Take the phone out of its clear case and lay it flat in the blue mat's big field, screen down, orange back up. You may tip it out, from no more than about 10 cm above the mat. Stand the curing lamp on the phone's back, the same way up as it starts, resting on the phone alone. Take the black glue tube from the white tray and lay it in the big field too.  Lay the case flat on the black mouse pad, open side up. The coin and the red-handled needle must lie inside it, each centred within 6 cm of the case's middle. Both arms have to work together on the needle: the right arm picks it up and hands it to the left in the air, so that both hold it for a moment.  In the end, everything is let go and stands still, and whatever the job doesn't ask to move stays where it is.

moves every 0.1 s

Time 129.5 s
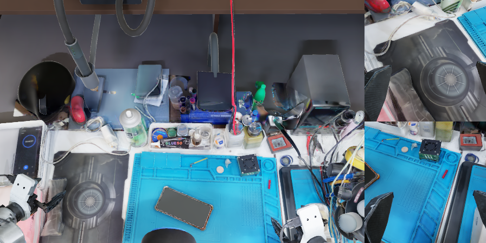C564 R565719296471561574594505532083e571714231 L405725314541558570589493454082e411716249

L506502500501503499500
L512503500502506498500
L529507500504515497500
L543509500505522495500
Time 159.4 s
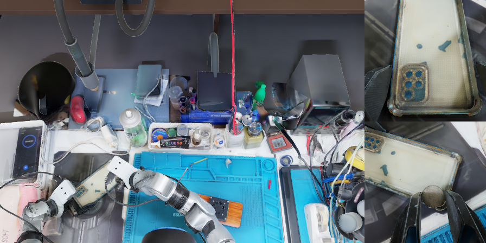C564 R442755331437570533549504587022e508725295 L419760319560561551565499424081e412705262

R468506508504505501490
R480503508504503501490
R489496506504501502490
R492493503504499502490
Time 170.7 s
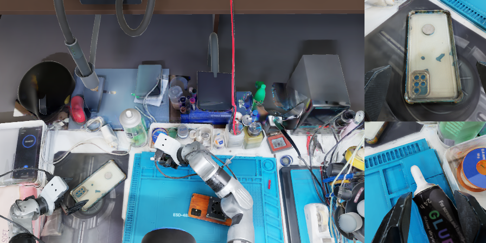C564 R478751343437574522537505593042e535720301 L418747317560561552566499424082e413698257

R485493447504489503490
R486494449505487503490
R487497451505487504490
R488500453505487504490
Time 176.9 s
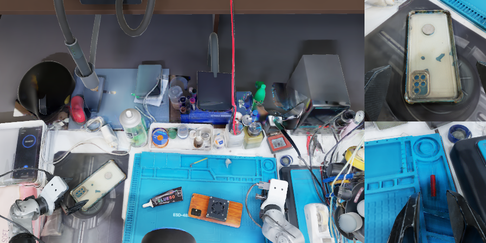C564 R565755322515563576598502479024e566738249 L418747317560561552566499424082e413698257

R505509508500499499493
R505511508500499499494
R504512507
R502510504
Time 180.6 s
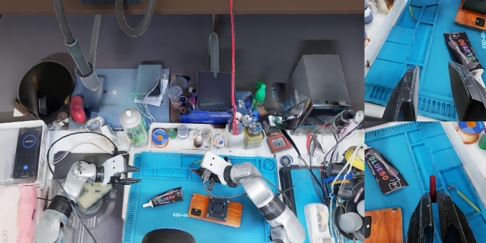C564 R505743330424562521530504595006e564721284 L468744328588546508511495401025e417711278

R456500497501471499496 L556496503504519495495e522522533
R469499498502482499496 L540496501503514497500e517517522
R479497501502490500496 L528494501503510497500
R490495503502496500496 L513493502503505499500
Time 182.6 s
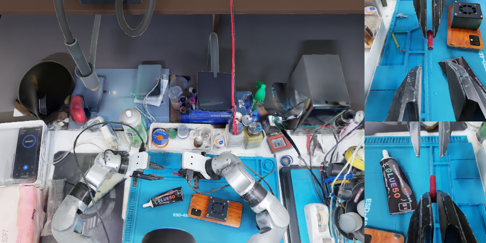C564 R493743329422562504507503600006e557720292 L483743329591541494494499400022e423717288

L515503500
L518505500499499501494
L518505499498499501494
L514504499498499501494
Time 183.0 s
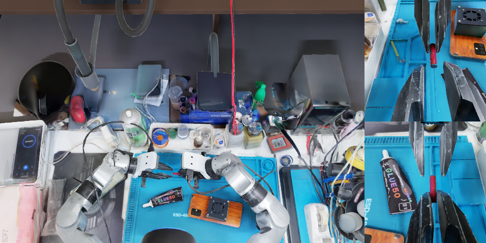C564 R493743329422562504507503600006e557720292 L490744330591541494494499400016e425717290

L511503499
L507503499
L505502499
L502502499
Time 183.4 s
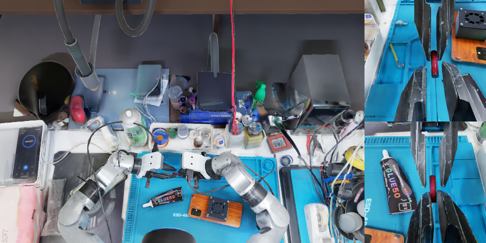C564 R493743329422562504507503600006e557720292 L492744330591542494494499400013e426718291

L501502499
hold
hold
L500502499499500501487
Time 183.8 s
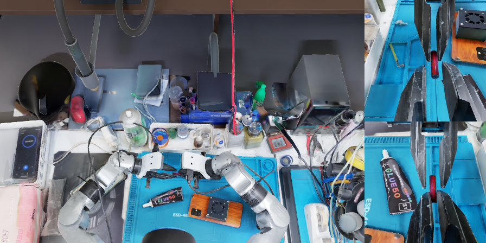C564 R493743329422562504507503600006e557720292 L492744329591542494494498400010e426718291

L500501499499500501487
L500501500500500500495
L500501500500500500495
L500500500500500500495
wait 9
R500500500500500500520
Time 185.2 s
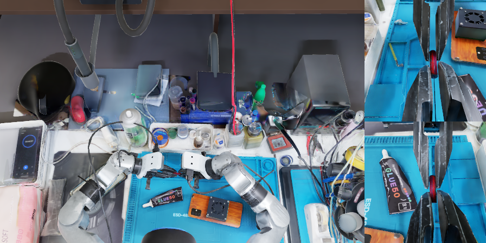C564 R493743329422562504507503600008e557720292 L492744329590542494494498400006e426717291

R500500500500500500520
R500500500500500500514
hold
hold
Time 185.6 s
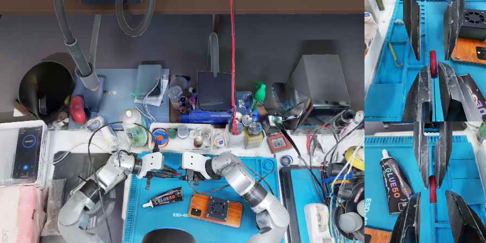C564 R493743329422562504507503600024e557720292 L492744329590542494494498400006e426717290

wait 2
R502499500 L497500500
R504499500 L493500501
R511498499 L482501501500498500495
R516497499 L472502501500495500495
R522494498 L458503500500489501495
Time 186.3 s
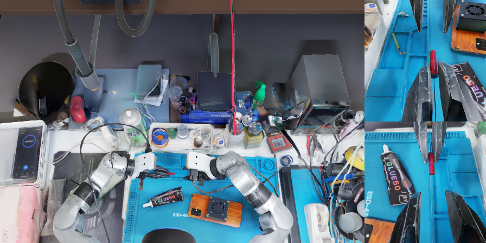C564 R497743329422563504507502600024e559719290 L485745330590543499500498400006e423716287

R524490498 L451503498500486501495
R525487498 L445503495500482501495
R523486498 L442503495500479501495
R517489498 L440504495500477501495
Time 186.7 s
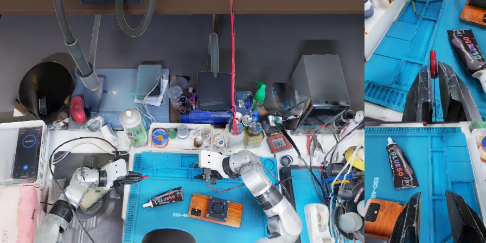C564 R506738328423563504507501600024e563716287 L463748327586547519524496403006e415712273

R512492498 L441503496501477500495
R506496499 L439506497501476501495
R504499500 L437509498500476501495
L440513499500477502495
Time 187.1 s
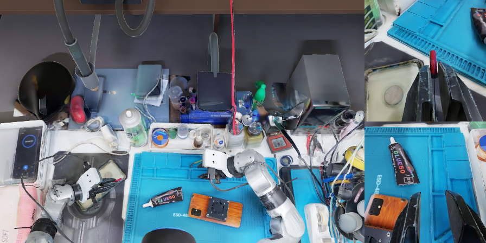C564 R508737328422563504506501600024e564715286 L442751325577548542550496413006e412706264

L444514499500478502495
L458512499500484503495
L468510499500488503495
L481506498499493502495
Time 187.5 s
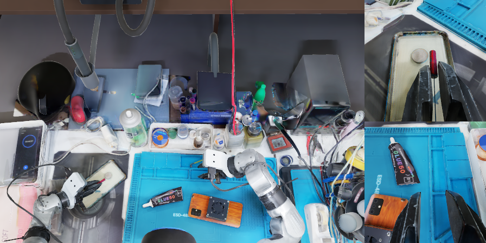C564 R508737328422562504507502600024e564715286 L431754325569548555563498423006e412706262

L487505497499496502495
L492504497498498502495
L492504497498498502495
L492505497498498502495
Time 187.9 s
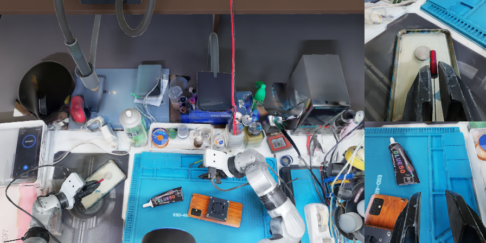C564 R508737328422562504507502600024e564715286 L430754325568548556565498424006e412706262

L492505497498498502495
L494504497
L497502498
L498501499
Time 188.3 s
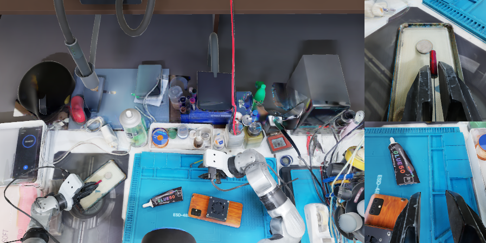C564 R508737328422562504507502600024e564715286 L428755324566550556566497425006e412706262

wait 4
L500501500
L500503500
L500507500500498500495
L500510500
L502511500
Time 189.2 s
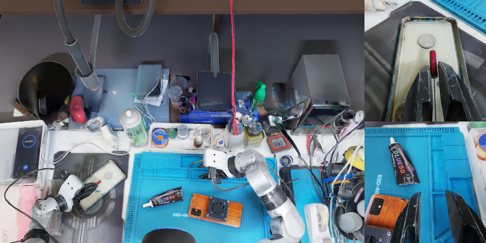C564 R508737328422562504507502600024e564715286 L427757324565550557567497426006e412706262

L502510500501499500495
L501507500
L501505500
L503503500
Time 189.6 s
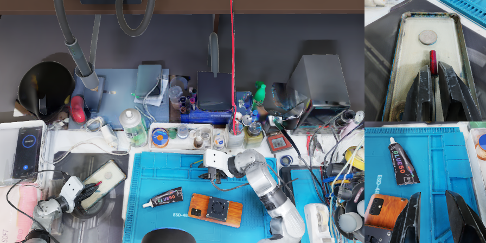C564 R508737328422562504507502600024e564715286 L427759324564550559569498427006e412708262

L502503499
L502502499499501500514
L502502499499501500513
L502502500499501500510
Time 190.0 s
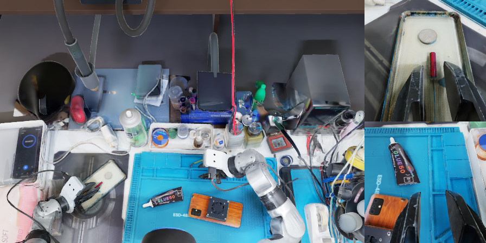C564 R508737328422562504507502600024e564715286 L427760324564550559569498427017e412708262

L502501500
hold
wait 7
L500497500
L500495500
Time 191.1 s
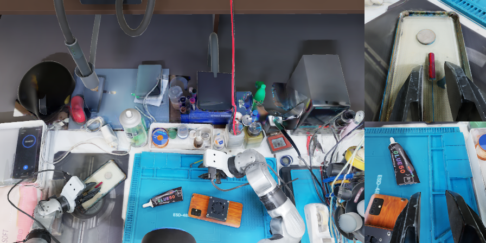C564 R508737328422562504507502600024e564715286 L428760324564550558568498427018e412707262

L496486498
L493478495
L490471493
L490469491
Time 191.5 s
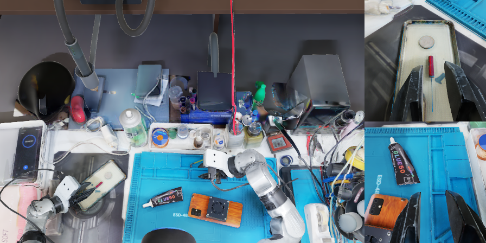C564 R508737328422562504507502600024e564715286 L425752322564551558568499427018e413702260

L492476492
L494483494
L497491497
L497496499
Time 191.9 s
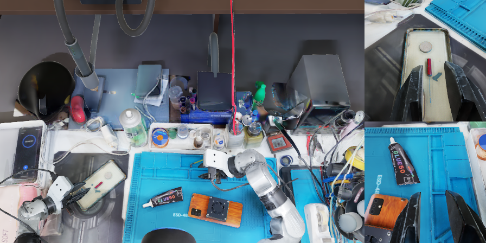C564 R508737328422562504507502600024e564715286 L423746320564550558568498426018e413698258

L498499499
L498500500
L498500500
L498500500
L498500500
hold
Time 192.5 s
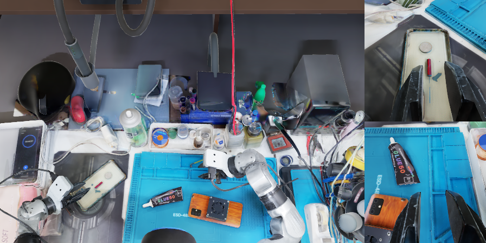C564 R508737328422562504507502600024e564715286 L423746320564550558568498427018e413698258

hold
hold
hold
hold
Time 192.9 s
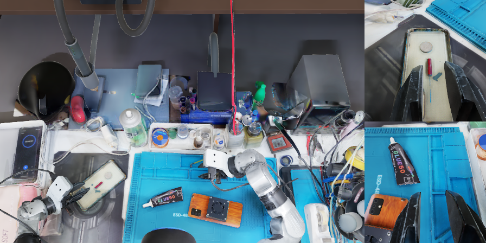C564 R508737328422562504507502600024e564715286 L423746320564550558568498427018e413698258

hold
hold
hold
hold
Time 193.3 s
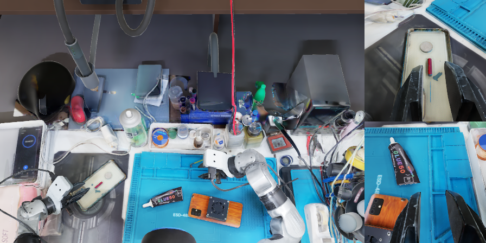C564 R508737328422562504507502600024e564715286 L423746320564550558568498427018e413698258

hold
hold
hold
hold
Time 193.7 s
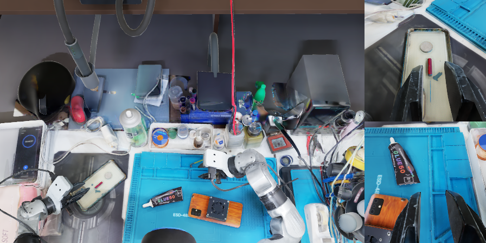C564 R508737328422562504507502600024e564715286 L423746320564550558568498427018e413698258

done
